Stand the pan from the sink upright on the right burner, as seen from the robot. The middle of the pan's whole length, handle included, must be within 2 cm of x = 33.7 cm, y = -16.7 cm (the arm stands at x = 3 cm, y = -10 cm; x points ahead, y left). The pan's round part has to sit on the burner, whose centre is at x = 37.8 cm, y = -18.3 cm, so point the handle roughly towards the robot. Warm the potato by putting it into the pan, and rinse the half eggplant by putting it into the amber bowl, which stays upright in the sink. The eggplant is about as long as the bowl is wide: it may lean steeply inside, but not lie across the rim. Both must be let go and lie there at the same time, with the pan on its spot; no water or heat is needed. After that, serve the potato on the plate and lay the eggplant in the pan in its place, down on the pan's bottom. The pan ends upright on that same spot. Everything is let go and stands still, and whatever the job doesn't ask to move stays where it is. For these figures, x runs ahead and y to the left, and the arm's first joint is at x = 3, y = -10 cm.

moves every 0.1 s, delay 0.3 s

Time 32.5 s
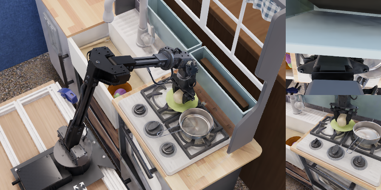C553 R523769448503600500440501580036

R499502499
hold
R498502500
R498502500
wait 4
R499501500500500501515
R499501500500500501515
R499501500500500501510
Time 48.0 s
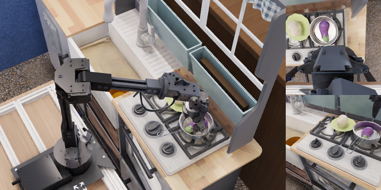C553 R528746411511598515455492589044

R499498499
R499499499
R499499499
R499498499
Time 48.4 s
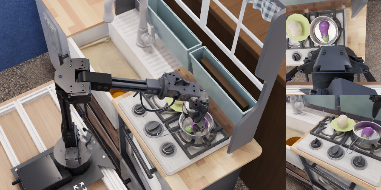C553 R528746411511598515455492589044

R499498499
R499498499
R499498499
R499499499
R499498499
done
